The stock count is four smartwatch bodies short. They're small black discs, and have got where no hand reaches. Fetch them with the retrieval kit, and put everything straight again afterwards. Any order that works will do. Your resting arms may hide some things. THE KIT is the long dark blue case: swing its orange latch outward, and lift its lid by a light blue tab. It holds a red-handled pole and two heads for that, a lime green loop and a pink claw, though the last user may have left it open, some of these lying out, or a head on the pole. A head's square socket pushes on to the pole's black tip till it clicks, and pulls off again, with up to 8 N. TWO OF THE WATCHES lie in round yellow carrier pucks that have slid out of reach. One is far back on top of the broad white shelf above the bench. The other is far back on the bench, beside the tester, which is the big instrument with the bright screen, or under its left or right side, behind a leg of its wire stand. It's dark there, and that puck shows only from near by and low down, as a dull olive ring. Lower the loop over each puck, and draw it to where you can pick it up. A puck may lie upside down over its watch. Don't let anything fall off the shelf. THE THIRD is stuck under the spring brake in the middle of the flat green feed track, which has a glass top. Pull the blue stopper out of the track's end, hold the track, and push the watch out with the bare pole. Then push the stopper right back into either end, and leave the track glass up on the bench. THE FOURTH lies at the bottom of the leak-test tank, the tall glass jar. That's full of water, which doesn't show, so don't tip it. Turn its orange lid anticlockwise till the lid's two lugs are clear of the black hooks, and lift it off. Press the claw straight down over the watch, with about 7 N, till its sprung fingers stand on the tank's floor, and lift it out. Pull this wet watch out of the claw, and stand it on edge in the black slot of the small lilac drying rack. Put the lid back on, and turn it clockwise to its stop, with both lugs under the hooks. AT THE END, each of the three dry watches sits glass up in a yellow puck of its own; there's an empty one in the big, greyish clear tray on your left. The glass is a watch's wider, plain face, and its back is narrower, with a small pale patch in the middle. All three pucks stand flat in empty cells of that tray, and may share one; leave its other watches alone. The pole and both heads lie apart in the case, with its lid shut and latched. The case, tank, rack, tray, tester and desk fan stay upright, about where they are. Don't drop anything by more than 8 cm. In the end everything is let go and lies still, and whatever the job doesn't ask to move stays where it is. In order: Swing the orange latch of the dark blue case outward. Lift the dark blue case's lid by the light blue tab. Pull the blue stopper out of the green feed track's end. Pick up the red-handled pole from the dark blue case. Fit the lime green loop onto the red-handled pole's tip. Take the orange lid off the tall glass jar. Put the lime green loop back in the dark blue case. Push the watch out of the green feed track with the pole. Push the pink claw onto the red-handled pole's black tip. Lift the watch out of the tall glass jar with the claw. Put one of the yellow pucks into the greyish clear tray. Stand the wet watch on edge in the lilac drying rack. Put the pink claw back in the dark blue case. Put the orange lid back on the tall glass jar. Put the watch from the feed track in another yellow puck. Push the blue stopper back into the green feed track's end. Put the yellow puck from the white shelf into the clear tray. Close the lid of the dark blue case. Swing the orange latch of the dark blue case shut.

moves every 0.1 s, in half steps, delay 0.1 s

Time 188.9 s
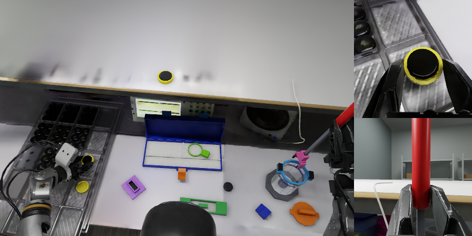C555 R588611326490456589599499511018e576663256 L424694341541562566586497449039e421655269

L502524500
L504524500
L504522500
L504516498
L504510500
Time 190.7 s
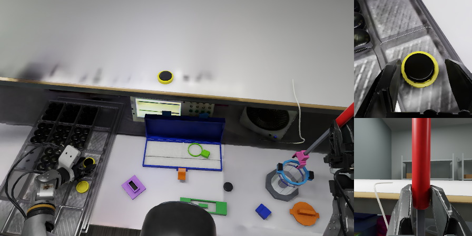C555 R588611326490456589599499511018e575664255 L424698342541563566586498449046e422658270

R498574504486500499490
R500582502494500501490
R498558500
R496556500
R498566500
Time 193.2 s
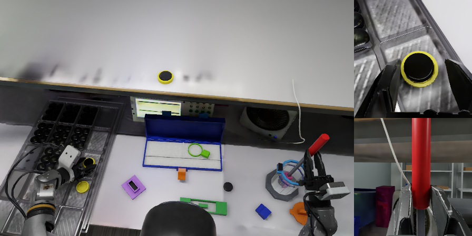C555 R588645326489459591599497511018e564678250 L424698342541563566586498449046e422658270

R496520504492498503490
R498520504492500505490
R498520502494500505490
R498516502494500503490
R498516502494498503490
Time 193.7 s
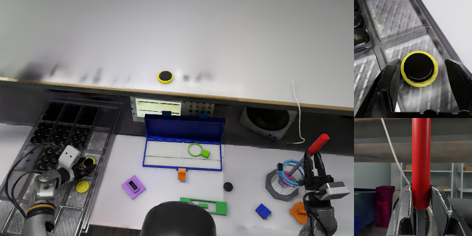C555 R588645326490459590599497510018e564678250 L424698342541563566586498449046e422658270

R498516502494498503490
R498516502494498503490
R498522502494500503490
R500526502494500503490
R500530502494500503490
R500532504492500505490
R500530504492500505490
R501528506490500505490
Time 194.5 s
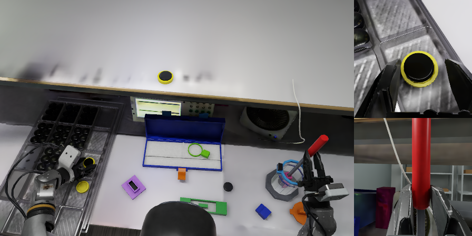C555 R588645326489457590599496510018e563678250 L424698342541563566586498449046e422658270

R503528506490500505490
R501528506490500505490
R503528506490500505490
R500528504490500505490
R502528504490500505490
R502528504490500505490
R503510506490500505490
R501492506490500505490
R500472504490498505490
R500452498494498505490
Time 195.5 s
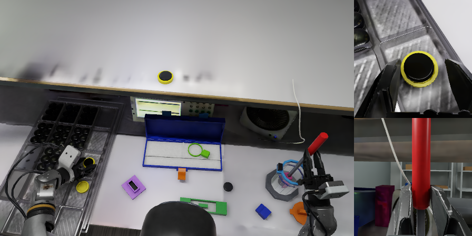C555 R588645327490462592599499511018e565676251 L424698342541563566586498449046e422658270

R500416496
R497386494506500499490
R495372494508498499490
R495370492508498501490
R497372492506498501490
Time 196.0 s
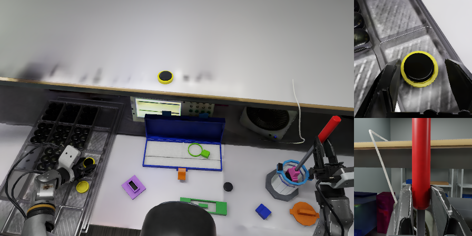C555 R588625328489464593599499511018e573668252 L424698342541563566586498449046e422658270

R497374490
R501416492
R505460491504500504490
R505488493504502504490
R501484492506500501490
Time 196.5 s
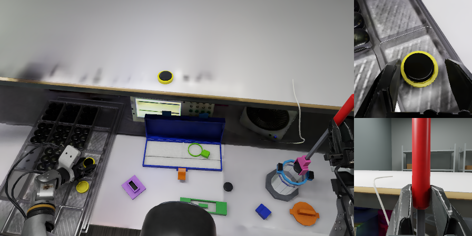C555 R588611328489465593599499511018e578659255 L424698342541563566586498449046e422658270

R501484492
R499486492
R501488494
R500490496
R500492498
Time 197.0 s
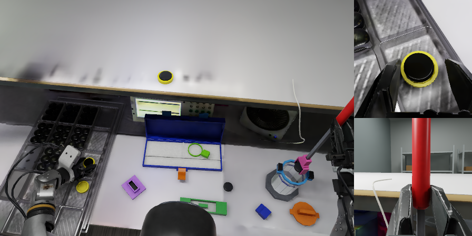C555 R588610327490463592599500511018e578659255 L424698342541563566586498449046e422658270

R500496500
hold
hold
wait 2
R505490461485502507490 L500480500
R509478423471502515490 L500460500
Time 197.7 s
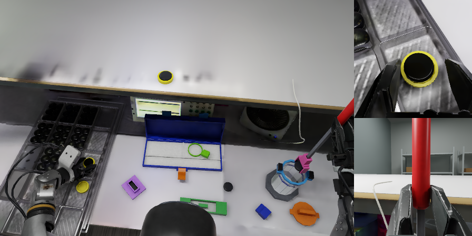C555 R589609325491464593599501510018e578660254 L424698341541563566586498449046e421656270

R477508426471492531490 L500442502
R449548450482482548490 L507428509508502497500
R424588485491476555490 L549438506516520501500
R418602507494476551490 L588454498522536504500
R412606524496476547490 L626462493529554507500
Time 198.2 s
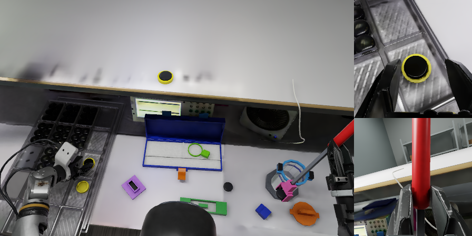C555 R581619316492473596592534517018e573666248 L429692338544565562582499443046e420652268

R413604534498476544490 L638460494533560509500
R416600544493472539490 L642464491535562513500
R420600553489470533490 L641472485533562513500
R432588572478462520490 L643478481531562511500
R446580587469456511490 L643482479529562511500
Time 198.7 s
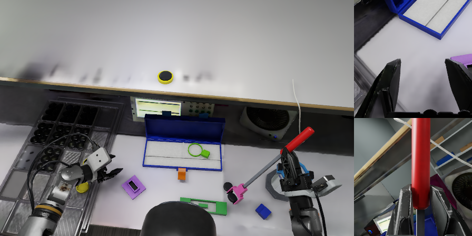C555 R566640326481473594573561532018e562678254 L457687335564558551550519415046e421653268

R451570603460454500490 L640486475527562514500
R450570611458458498490 L640490471527562514500
R442566610462466499490 L636492470525560514500e533542555
R435574608464472501490 L636496468523560514500e544544564
R427572603468478503490 L632492472526560516500
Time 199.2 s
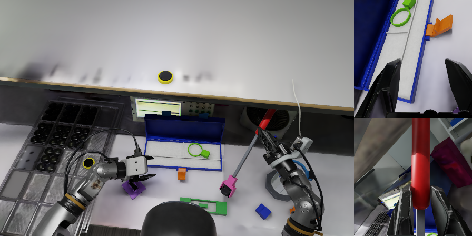C555 R556650350455496589564569535018e565670271 L486685330577556530507538408046e427660279

R425568603470480501490 L632494470528560518500
R425564601474484502490 L630496468526560518500
R421562599476486504490 L628498471526560516500
R445548561484492501490 L581500483517540511500
R472526527492494499490 L535498491510520505500
